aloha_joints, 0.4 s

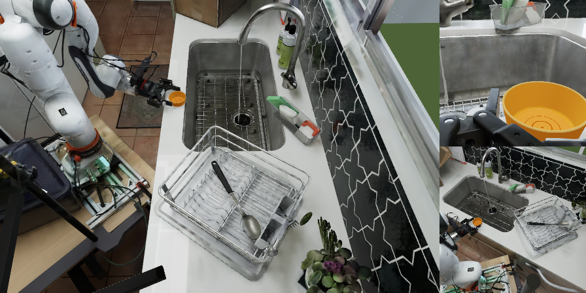R joints -11 1 32 -165 -96 96 -15, 386 -124 269, 47 -88 -8, -88 -47 1, 88. Camera -94 -852 1127, 41 40 -82, 70 -72 0
[-0.191, 0.015, 0.558, -2.873, -1.670, 1.683, -0.270, 1.00]

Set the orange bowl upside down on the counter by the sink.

[-0.201, 0.047, 0.541, -2.844, -1.675, 1.693, -0.253, 1.00]
